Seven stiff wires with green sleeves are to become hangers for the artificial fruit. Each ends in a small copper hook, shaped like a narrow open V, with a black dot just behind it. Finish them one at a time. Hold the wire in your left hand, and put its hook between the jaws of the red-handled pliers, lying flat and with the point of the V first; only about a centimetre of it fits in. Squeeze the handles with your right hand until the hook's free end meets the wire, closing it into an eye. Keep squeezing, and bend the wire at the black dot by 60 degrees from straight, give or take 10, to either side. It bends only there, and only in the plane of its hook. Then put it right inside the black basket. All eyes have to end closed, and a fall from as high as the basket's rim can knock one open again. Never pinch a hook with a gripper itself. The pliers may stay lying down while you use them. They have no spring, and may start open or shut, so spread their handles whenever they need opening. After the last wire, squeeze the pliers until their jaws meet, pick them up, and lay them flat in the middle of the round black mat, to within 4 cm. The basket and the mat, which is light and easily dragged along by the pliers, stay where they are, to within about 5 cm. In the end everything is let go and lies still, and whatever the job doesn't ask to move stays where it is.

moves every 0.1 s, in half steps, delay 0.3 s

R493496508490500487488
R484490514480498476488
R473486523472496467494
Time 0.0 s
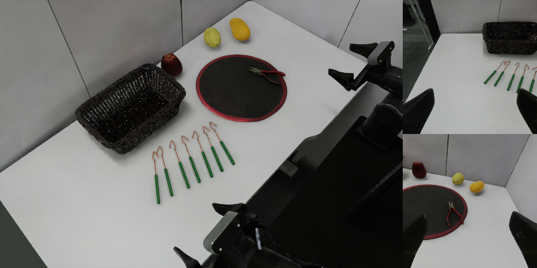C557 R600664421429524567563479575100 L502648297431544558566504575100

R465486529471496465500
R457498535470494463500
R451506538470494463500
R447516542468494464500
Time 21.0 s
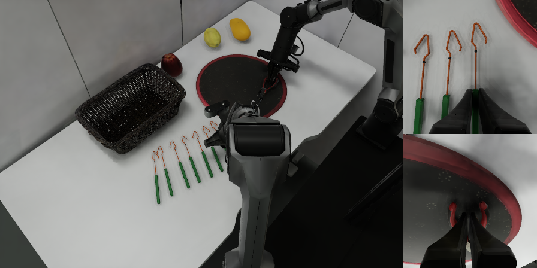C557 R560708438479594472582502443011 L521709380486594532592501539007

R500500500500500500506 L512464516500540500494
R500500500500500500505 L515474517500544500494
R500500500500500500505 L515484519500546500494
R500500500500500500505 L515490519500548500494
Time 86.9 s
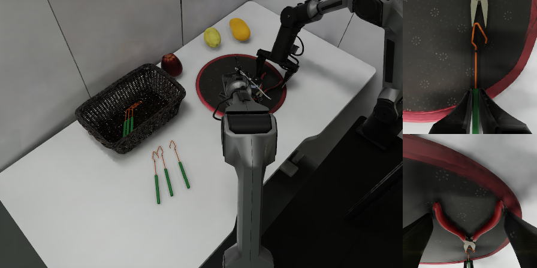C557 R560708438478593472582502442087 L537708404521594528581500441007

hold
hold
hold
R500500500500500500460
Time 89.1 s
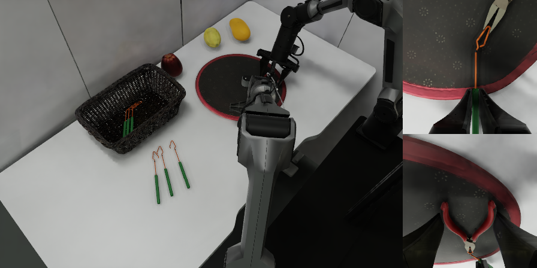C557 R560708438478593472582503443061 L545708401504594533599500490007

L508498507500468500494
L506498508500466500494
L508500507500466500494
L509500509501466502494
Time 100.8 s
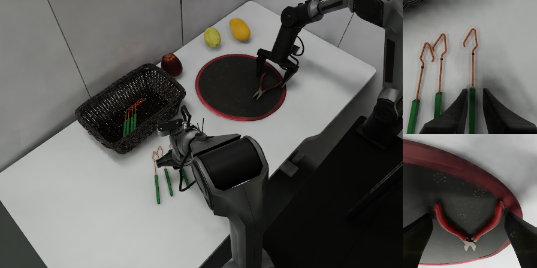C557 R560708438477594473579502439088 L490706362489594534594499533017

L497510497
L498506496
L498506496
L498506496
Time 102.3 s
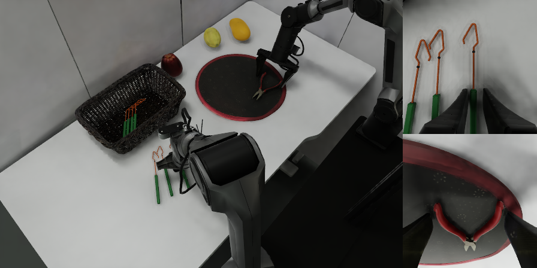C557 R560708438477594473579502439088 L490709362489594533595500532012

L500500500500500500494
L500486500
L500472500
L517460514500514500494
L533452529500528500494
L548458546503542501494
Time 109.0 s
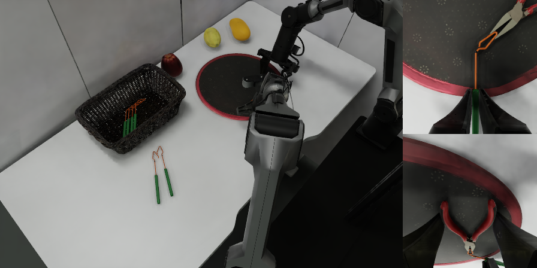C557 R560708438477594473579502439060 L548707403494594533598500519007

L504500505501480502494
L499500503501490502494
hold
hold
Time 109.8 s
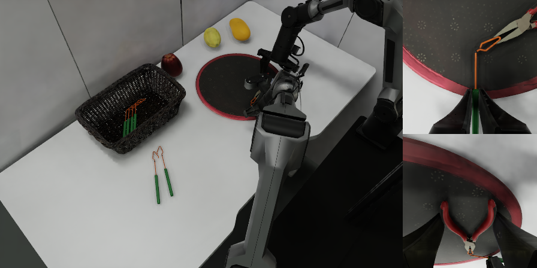C557 R560708438477594473579502439060 L550707404487594531593500538007

hold
hold
R500500500500500500515
R500500500500500500515 L497500499
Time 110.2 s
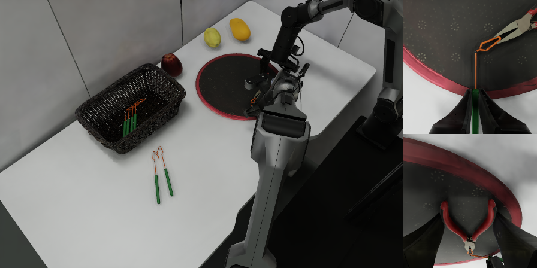C557 R560708438477594473579502439060 L550707404486594531592501539007

R500500500501500502510 L491488489
L485478481
R500480500 L479454474
R501460502 L480432476
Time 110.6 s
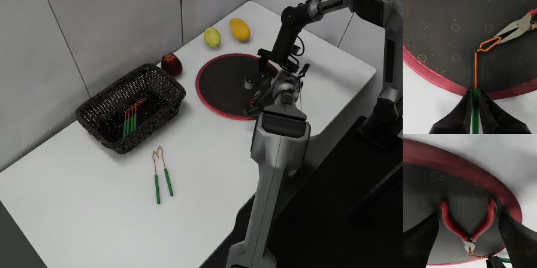C557 R560708438477594473579502438073 L550707404486594532592501538007

R500458500 L473422479
R500464500 L467422480497504499494
R499476503 L452436482497506499494
R500484504 L441446486499508498494
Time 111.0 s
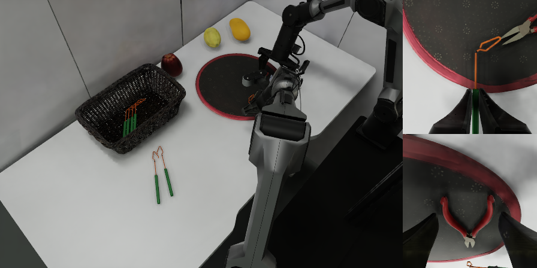C557 R560706438476593473578502438074 L547700402485593533592501539007

R500488504502496499460 L430456491499508498494
R500490504502496499460 L427464494499510498494
R500502504502496499460 L425470495499510498494
R499514503502498499478 L423474496501512497494
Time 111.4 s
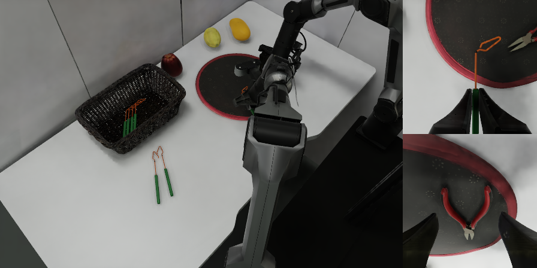C557 R560703438476593473578502437074 L540690400485593533593502537007

R498522501500498500490 L424476498502512499494
R498528501 L425478499502512499494
R500530500 L426478501504512498494
R500530500 L426476506505512497494
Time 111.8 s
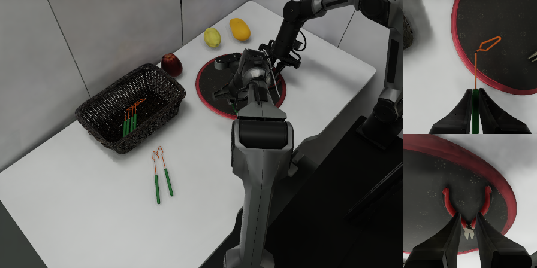C557 R560703438476593473578502438019 L525684400486593534594502533007

R501524497 L423474509507512497494
R500520496 L422474512508512498494
R500516496 L424476511508512498494
R500514496 L424480511508512498494
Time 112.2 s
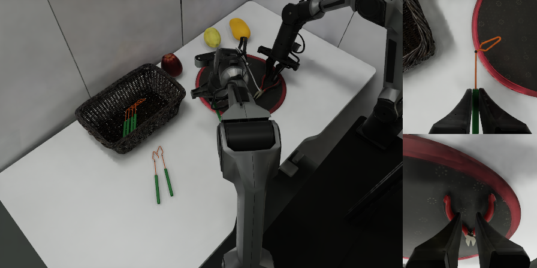C557 R560706439477594474579502438018 L511682400488593534596503528007

R502512495 L423488509505512497494
R502510495 L423494509505512497494
R500508496500500500531 L424496507505512497494
R501506497500500500531 L424498507505512497494
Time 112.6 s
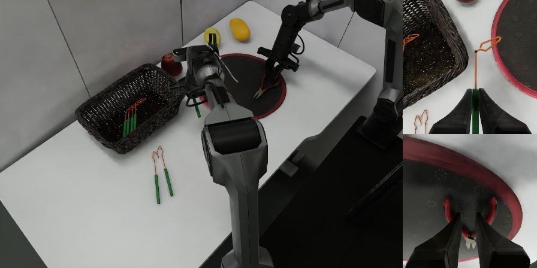C557 R560707439477594474579502438018 L497678401489592538597502523007

R499504498500500500518 L422498507505512497494
R499504498500500500506 L422500507505512497494
R499504498500500500506 L422502507505512497494
R499504498500500500506 L425504508505514497494
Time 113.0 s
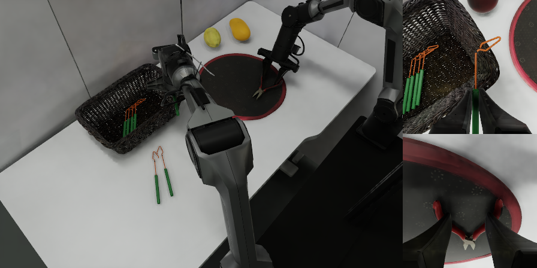C557 R560707438477594474579502438042 L483678403492591540598501518007

R499502498500500500506 L425508508505512497494
R501502497500500500506 L425510508505512497494
R501502497500500500486 L431524508503512497494
R501502497500500500486 L437536507501512497494
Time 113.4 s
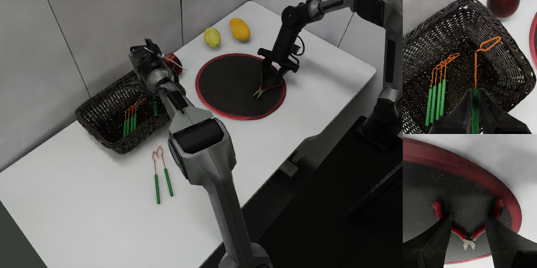C557 R560708438477594474579502438042 L469678404494590543599501512007

R501486497497500499491 L463554506496508495494
R501468502 L485566505493506494494
R501462502 L503568507491504495494
R498458505 L507562506492502497494
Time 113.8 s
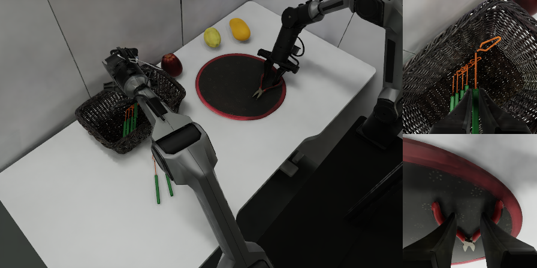C557 R560708438476594474579503438030 L456683404496590543600501508007

R497466508 L507540506
R500474509 L505530506
R500482509 L504528509500502500494
R500484509 L502530508
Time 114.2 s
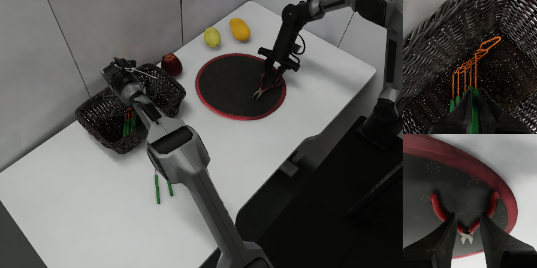C557 R560705437477593472579501438029 L455694404499593538600499506007

R500484509 L503530507497502499494
R500484509 L503522507
R500486509 L504516509
R500492504 L506512508
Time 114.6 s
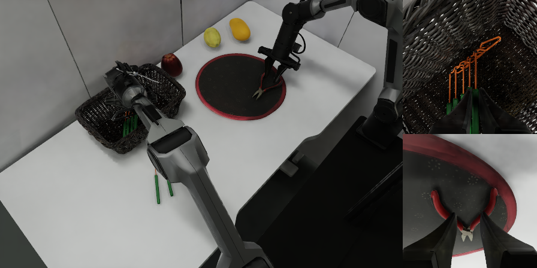C557 R560704437477593471579501438029 L455699403499593535600499506007

R502496504503500501540 L503516507500500500494
R501498502502500499540 L505520506
R501500502500500500540 L504518505
R500502500500500500525 L505508506
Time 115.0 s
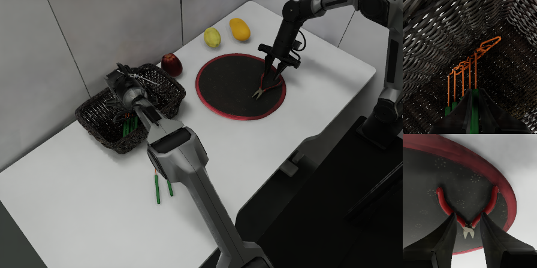C557 R559702438476593473579502438036 L455702404499594535600499506007

R500502500500500500512 L503502507
L503502507
L503502507
L503502507
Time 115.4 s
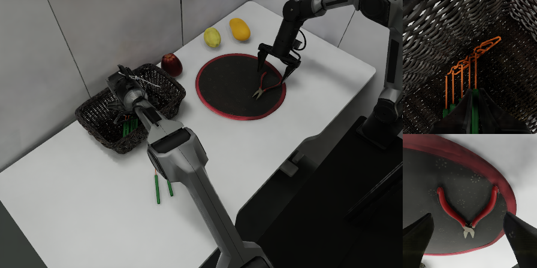C557 R560702438476593473579502438086 L455704403499594533600499506007

L505502506
L504502505
L503502503
hold
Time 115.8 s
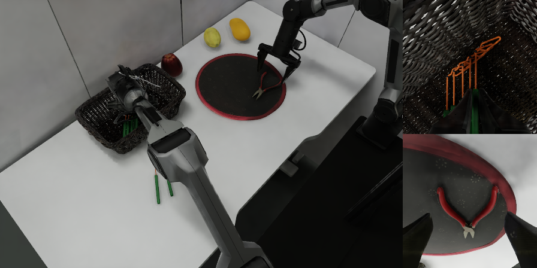C557 R560702438476593473579502438088 L455704404498594534600500506007

hold
hold
hold
hold
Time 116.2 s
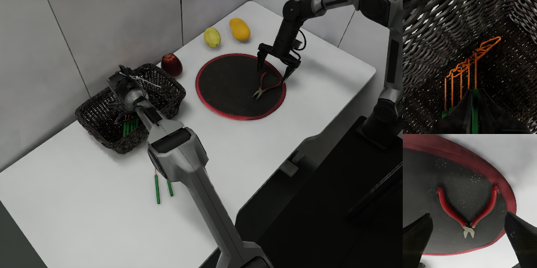C557 R560702438476593473579502438088 L455704404499594534600499506007

hold
hold
hold
hold
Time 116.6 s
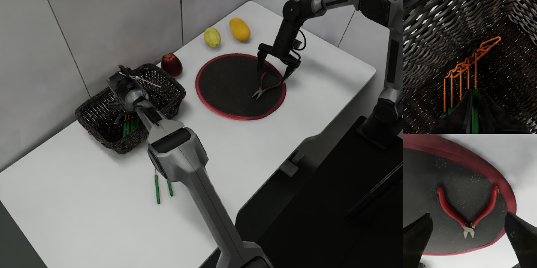C557 R560702438476593473579502438088 L456704404499594534600499506007

hold
hold
hold
R502510504 L499496498500500500514
R503520507500502500500 L499494498500500500510
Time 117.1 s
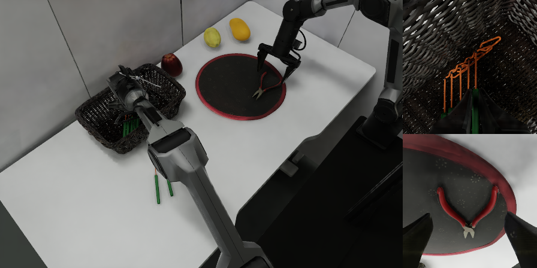C557 R560702438476593473579502438088 L456704405499594534600499506007

R503526505 L503470497500500500507
R503526503 L504446494
R504524498 L510422489
R504520498 L515408484
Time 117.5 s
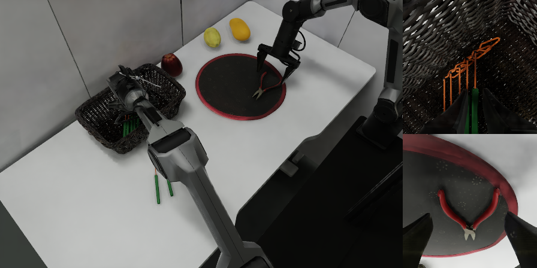C557 R559703439477594474579502438088 L456704405499594535600499506017

R503516497 L523410474505500502500
R503512497 L534422464505500502500
R503508497 L543440456506498499500
R501506497 L547450454509498500500
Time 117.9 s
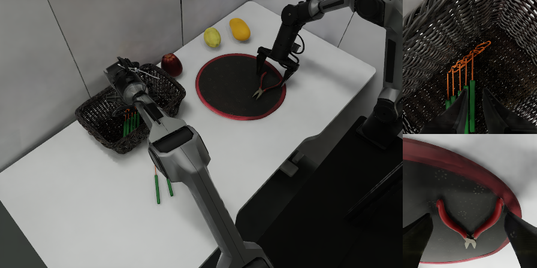C557 R560707439477594474579503438088 L457693403499594535600499505017

R501504497 L546460446507496501500
R503504497 L543466441506496504500
R502502499 L538474434503494503500
R502502499 L534478431503492503500
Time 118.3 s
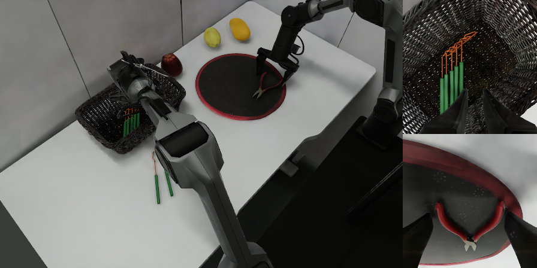C557 R560708439477594474579503438088 L463684395499593537600498507017

L533484428501490502500
L529488425501486502500
L526492422498484501500
L521496422498484501500
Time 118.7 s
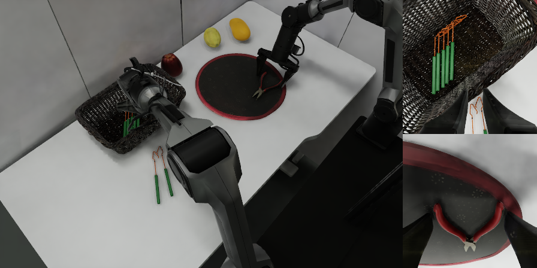C557 R560708439477594474578502438088 L470680384498593538600499509017

L520502418497486503500
L520508418497486503500
L518524424497486503500
L516536429496488502500
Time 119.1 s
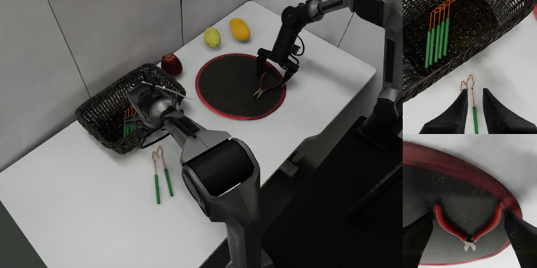C557 R560708439476594474578502438088 L476678372496593536599498516017

L509556447497490503500
L504568465499494503500
L499572483
L494576492
